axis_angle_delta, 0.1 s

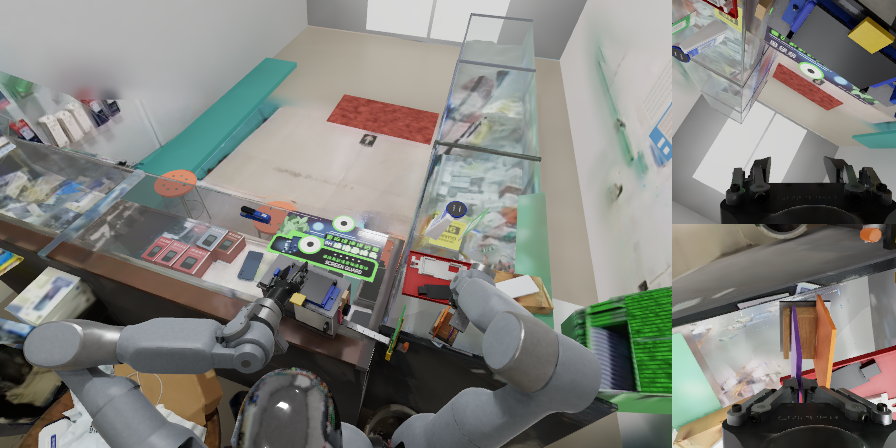R 399 -470 171, 30 -23 -93, 62 78 0, 5. L 474 16 347, 89 -32 -33, 14 87 -47, 56. Camera -105 -49 1154, 67 -5 -74, -6 -100 1

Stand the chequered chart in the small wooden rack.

right position: -0.1 0.0 -0.9; gripper: 0.0
left position: 0.0 0.0 0.0; rotation: 0.38 0.91 -0.15 0.1; gripper: 5.6
